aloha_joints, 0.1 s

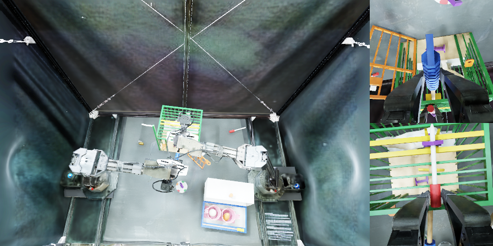R joints -12 28 -33 -29 92 87, 197 3 213, 48 -7 -87, -16 -99 0, 14. L joints -4 10 0 26 75 92, 74 39 182, 43 -10 -90, 23 97 0, 20. Camera -216 10 1234, 44 -1 -90, 1 -100 2
[-0.064, 0.180, 0.007, 0.457, 1.315, 1.613, 0.33, -0.205, 0.490, -0.567, -0.507, 1.604, 1.518, 0.23]

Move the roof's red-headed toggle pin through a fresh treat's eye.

[-0.060, 0.180, 0.008, 0.460, 1.314, 1.612, 0.00, -0.151, 0.482, -0.656, -0.492, 1.706, 1.493, 0.00]
